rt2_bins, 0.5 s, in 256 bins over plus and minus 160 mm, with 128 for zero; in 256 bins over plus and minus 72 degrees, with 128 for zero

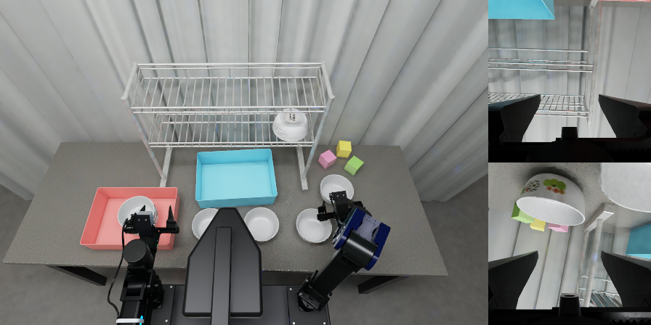R 348 -396 144, 86 -2 -50, -8 98 -18, 84. L 248 247 292, 99 -1 -10, 1 100 -3, 84. Camera -119 -47 1142, 55 1 -84, 1 -100 -1

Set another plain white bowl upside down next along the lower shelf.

0 97 130 102 147 136 115 1 128 128 128 128 128 128 0
